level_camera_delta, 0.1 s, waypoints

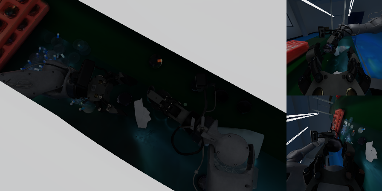R 27 727 169, -78 14 60, 26 96 11, 52. L -35 703 157, 93 -24 -26, -27 2 -96, 80. Camera 933, 0 97 23, 100 0 0

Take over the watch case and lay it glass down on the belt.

R517521523495501481478 L492501507484503508501
